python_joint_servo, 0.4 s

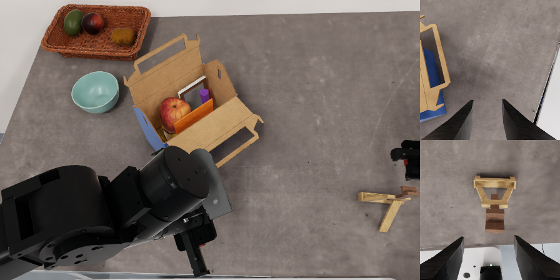R joints -6 76 78 -89 -2 -1, 212 -322 199, 4 3 -100, -9 -100 -4, 46. L joints -65 72 74 -58 -10 12, 161 33 231, 37 -42 -83, -91 -33 -24, 25. Camera -1 1 710, 50 5 -87, 0 -100 -5
right.servo_j([-0.097, 1.321, 1.365, -1.555, -0.041, -0.012])
right.gripper.move(0.046)
left.servo_j([-1.143, 1.265, 1.285, -1.005, -0.170, 0.215])
left.gripper.move(0.025)

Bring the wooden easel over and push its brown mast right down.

right.servo_j([-0.096, 1.323, 1.371, -1.590, -0.002, 0.023])
right.gripper.move(0.044)
left.servo_j([-1.166, 1.256, 1.280, -0.997, -0.188, 0.201])
left.gripper.move(0.026)
